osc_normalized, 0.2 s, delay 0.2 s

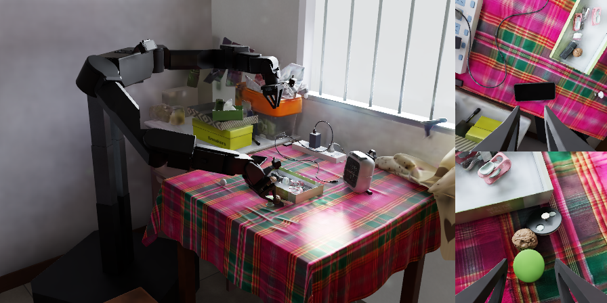R 631 -115 38, 41 40 -82, 70 -72 0, 54. L 543 258 277, 20 -3 -98, -12 -99 0, 27. Camera 1045 -1661 792, -33 88 -34, 94 35 0

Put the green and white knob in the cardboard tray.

[0.001, -0.002, -0.010, 0.000, 0.000, 0.000, -0.10, 0.000, 0.000, 0.000, 0.000, 0.000, 0.000, 0.43]
